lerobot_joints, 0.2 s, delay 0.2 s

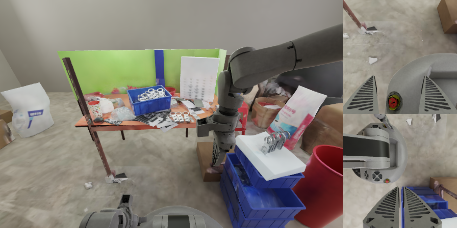R joints 49 -44 -123 -123 58 -63 40, 271 -155 126, 0 0 -100, 100 0 0, 11. L joints 95 -1 1 -114 1 65 0, 215 224 -229, 41 0 -91, 0 -100 0, 119. Base. Camera -120 24 587, 86 1 -51, 0 -100 -1
{"right_j1.pos": 48.9, "right_j2.pos": -43.9, "right_j3.pos": -122.6, "right_j4.pos": -123.3, "right_j5.pos": 57.9, "right_j6.pos": -62.8, "right_j7.pos": 40.4, "right_grip.pos": 9, "left_j1.pos": 94.9, "left_j2.pos": -0.7, "left_j3.pos": 0.5, "left_j4.pos": -114.4, "left_j5.pos": 0.8, "left_j6.pos": 65.2, "left_j7.pos": 0.2, "left_grip.pos": 99, "forward.pos": 0.0, "left.pos": 0.0, "turn_left.pos": 0.0}

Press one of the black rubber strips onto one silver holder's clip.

{"right_j1.pos": 48.9, "right_j2.pos": -43.9, "right_j3.pos": -122.6, "right_j4.pos": -123.3, "right_j5.pos": 57.9, "right_j6.pos": -62.8, "right_j7.pos": 40.4, "right_grip.pos": 10, "left_j1.pos": 94.9, "left_j2.pos": -0.7, "left_j3.pos": 0.5, "left_j4.pos": -114.4, "left_j5.pos": 0.8, "left_j6.pos": 65.2, "left_j7.pos": 0.2, "left_grip.pos": 99, "forward.pos": 19.4, "left.pos": 5.6, "turn_left.pos": 0.0}
